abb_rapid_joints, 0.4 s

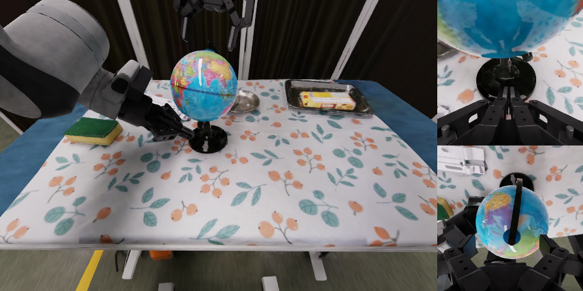R joints 15 16 8 -107 19 105 -14, 477 28 231, -39 21 -90, -30 -95 -9, 85. L joints -17 26 15 -139 -87 122 116, 432 90 31, 6 -78 -62, -100 -7 -1, 1. Camera 96 -2 335, 69 2 -72, 2 -100 0
T_ROB_R: MoveAbsJ [15.4,16.3,7.6,-106.7,18.6,105.0,-13.6], vmax, fine, tool0;
T_ROB_R: g_MoveTo 84.9;
T_ROB_L: MoveAbsJ [-17.0,25.5,14.8,-139.5,-87.3,122.4,115.7], vmax, fine, tool0;
T_ROB_L: g_MoveTo 1.3;

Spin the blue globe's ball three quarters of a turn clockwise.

T_ROB_R: MoveAbsJ [11.6,15.1,11.9,-108.6,15.9,106.5,-59.9], vmax, fine, tool0;
T_ROB_L: MoveAbsJ [-17.5,26.9,14.7,-139.2,-87.7,124.2,116.0], vmax, fine, tool0;
T_ROB_L: g_MoveTo 0.0;
